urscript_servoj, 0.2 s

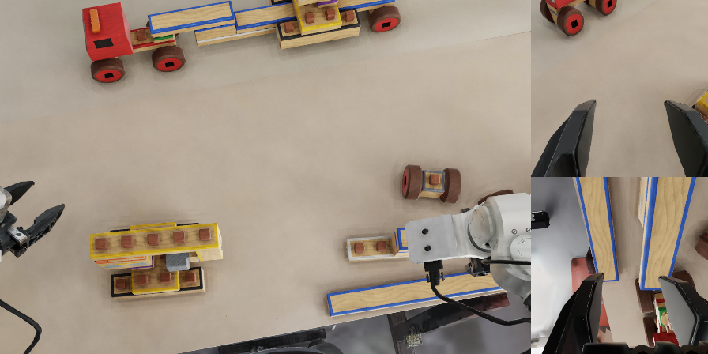R joints -114 -103 112 -25 17 28 72, 215 -265 108, 0 -11 -99, 100 -1 0, 42. L joints -48 90 -58 27 -75 0 -54, 337 285 119, 65 -56 -51, -65 -76 0, 49. Camera 70 17 929, 31 -3 -95, -10 -100 0
servoj([-1.9876, -1.7965, 1.9545, -0.4409, 0.3025, 0.4945, 1.2525]) # right
rq_move(122) # right
servoj([-0.8458, 1.5714, -1.0099, 0.4695, -1.3088, 0.0053, -0.9347]) # left
rq_move(99) # left

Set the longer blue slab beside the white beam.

servoj([-1.9082, -1.8960, 2.0199, -0.3088, 0.2772, 0.1867, 1.1923]) # right
rq_move(125) # right
